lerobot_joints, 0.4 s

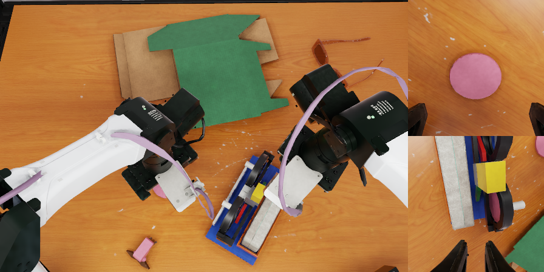R joints 29 80 75 -75 -11 -113, 216 -146 181, 6 26 -96, 60 76 24, 18. L joints -41 102 75 -63 0 99, 241 91 72, 0 0 -100, -64 77 1, 89. Camera -7 -6 850, 40 2 -92, 0 -100 -2
{"right_j1.pos": 28.7, "right_j2.pos": 79.9, "right_j3.pos": 75.1, "right_j4.pos": -74.9, "right_j5.pos": -11.3, "right_j6.pos": -112.6, "right_grip.pos": 19, "left_j1.pos": -41.2, "left_j2.pos": 101.9, "left_j3.pos": 75.4, "left_j4.pos": -63.3, "left_j5.pos": 0.0, "left_j6.pos": 98.8, "left_grip.pos": 95}

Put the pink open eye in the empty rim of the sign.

{"right_j1.pos": 28.7, "right_j2.pos": 79.9, "right_j3.pos": 75.1, "right_j4.pos": -74.9, "right_j5.pos": -11.3, "right_j6.pos": -112.6, "right_grip.pos": 19, "left_j1.pos": -41.1, "left_j2.pos": 104.2, "left_j3.pos": 70.2, "left_j4.pos": -55.4, "left_j5.pos": 0.3, "left_j6.pos": 98.6, "left_grip.pos": 97}
